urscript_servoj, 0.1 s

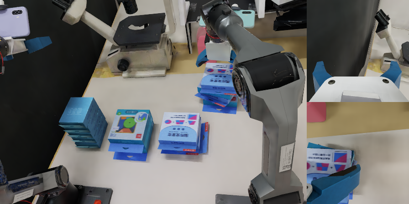R joints 19 101 -88 -13 58 169, 435 -170 120, 42 -6 -90, -14 -99 0, 128. L joints 20 60 -68 -1 42 136, 350 409 324, 84 25 -49, 31 -95 4, 128. Camera -256 -188 761, 62 26 -74, 16 -97 -21
servoj([0.3373, 1.7697, -1.5435, -0.2228, 1.0120, 2.9535]) # right
rq_move(0) # right
servoj([0.3526, 1.0447, -1.1883, -0.0107, 0.7291, 2.3750]) # left
rq_move(1) # left

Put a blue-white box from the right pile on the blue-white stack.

servoj([0.3369, 1.7720, -1.5342, -0.2248, 1.0017, 2.9542]) # right
rq_move(1) # right
servoj([0.3531, 1.0452, -1.1883, -0.0121, 0.7291, 2.3763]) # left
